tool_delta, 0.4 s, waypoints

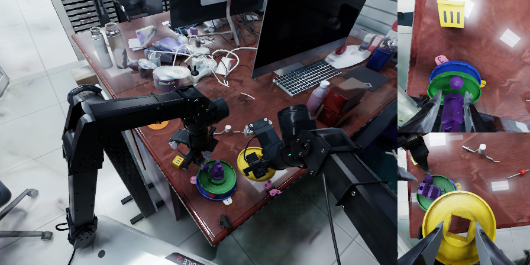R 169 495 324, -23 87 44, 89 0 46, 48. L 20 569 372, 13 99 -8, 53 0 85, 37. Camera 654, 0 75 66, 100 0 0

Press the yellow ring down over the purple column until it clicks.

R500500500501500501456 L502504519500500500501
